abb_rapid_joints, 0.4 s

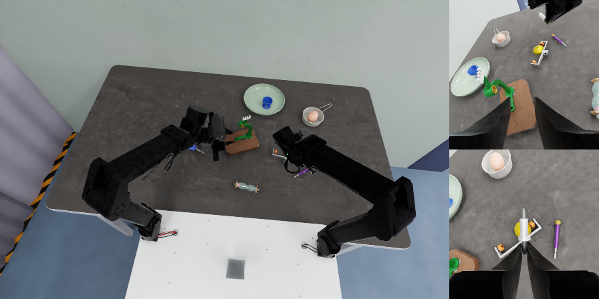R joints 38 81 59 -48 34 81, 303 -197 124, 53 -27 -80, -70 -68 -23, 6. L joints -26 78 54 -14 28 49, 315 54 173, 38 -73 -57, -91 -19 -36, 29. Camera -181 40 911, 52 3 -86, 9 -100 1
T_ROB_R: MoveAbsJ [38.4,81.0,59.4,-47.6,34.2,81.2], vmax, fine, tool0;
T_ROB_R: g_MoveTo 6.2;
T_ROB_L: MoveAbsJ [-26.2,77.8,54.3,-13.8,28.2,48.8], vmax, fine, tool0;
T_ROB_L: g_MoveTo 29.4;

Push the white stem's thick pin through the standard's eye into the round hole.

T_ROB_R: MoveAbsJ [44.8,73.0,51.8,-40.6,42.0,74.3], vmax, fine, tool0;
T_ROB_R: g_MoveTo 0.0;
T_ROB_L: MoveAbsJ [-30.2,84.8,65.1,-21.2,32.9,38.2], vmax, fine, tool0;
T_ROB_L: g_MoveTo 28.9;
